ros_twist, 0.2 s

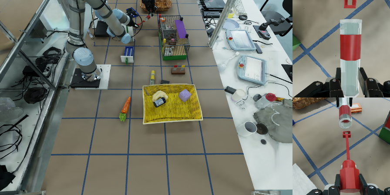R 336 141 105, 43 56 -70, 79 -62 -1, 31. L 470 313 115, 0 0 -100, -79 61 0, 30. Camera 428 -1120 979, 0 50 -87, 100 0 0

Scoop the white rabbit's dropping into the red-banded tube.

right_twist: {linear: {x: 0.001, y: 0.001, z: -0.004}, angular: {x: 0.00, y: 0.00, z: -0.03}}
right_gripper: {position: 0.000}
left_twist: {linear: {x: -0.002, y: -0.001, z: 0.004}, angular: {x: 0.00, y: 0.00, z: 0.00}}
left_gripper: {position: 0.000}
